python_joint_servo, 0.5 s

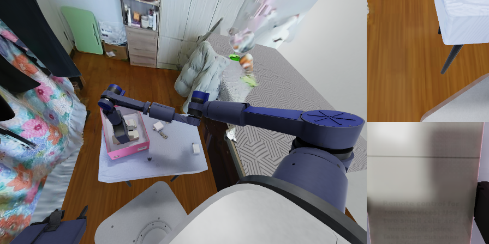R joints -18 92 35 -55 34 97 146, 567 -128 46, -4 -14 -99, -97 23 1, 52. L joints 73 77 -32 -125 16 75 -27, 346 160 117, 54 -34 -77, -53 -85 1, 82. Base. Head -40 62. Camera 205 -47 745, 31 -51 -80, -59 -76 25
right.servo_j([-0.306, 1.601, 0.614, -0.958, 0.585, 1.694, 2.552])
right.gripper.move(0.052)
left.servo_j([1.277, 1.341, -0.558, -2.179, 0.274, 1.306, -0.471])
left.gripper.move(0.082)
base.move(0.000, 0.000, 0.000)
head.move(-0.700, 1.081)

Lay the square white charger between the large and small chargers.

right.servo_j([-0.325, 1.606, 0.638, -0.958, 0.551, 1.693, 2.539])
right.gripper.move(0.065)
